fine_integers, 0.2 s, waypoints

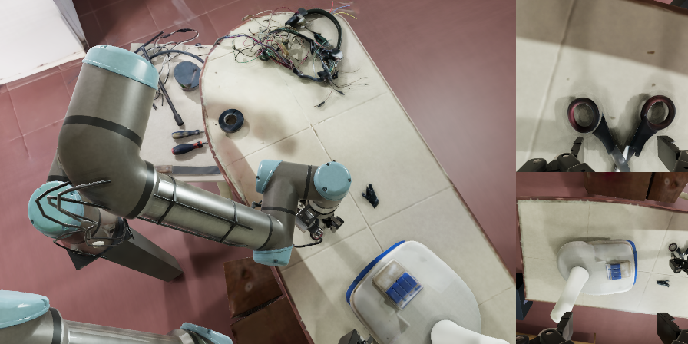R 372 -333 434, 49 -2 -87, 0 100 -2, 87. L 522 -32 12, 0 0 -100, -19 98 0, 78. Camera 250 -163 1149, 18 27 -95, 83 -55 0
37150,-33312,43356,-50,26255,-309,8736,52214,-3216,1179,-3076,31250,-70,7779

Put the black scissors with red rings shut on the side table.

37151,-33313,43354,-50,26256,-308,8746,52132,-3132,1102,-3094,31261,-44,5934
